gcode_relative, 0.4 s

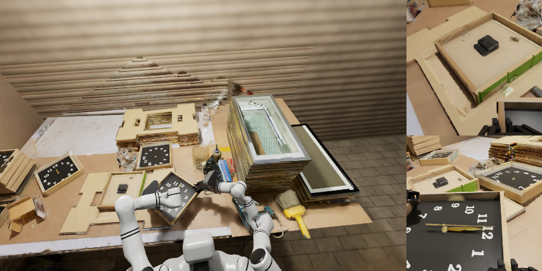R 449 26 125, 38 73 -57, 84 -53 -12, 12. L 372 306 126, 26 60 -76, 81 -57 -17, 13. Camera -68 -17 1131, 69 -4 -72, -8 -100 -3

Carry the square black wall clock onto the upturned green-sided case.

T1 G91 G1 X5.8 Y35.3 Z8.0 A-0.2 B-0.1 C-3.5 S0.0
T2 G91 G1 X23.4 Y39.4 Z7.9 A-0.4 B0.0 C-3.6 S0.0
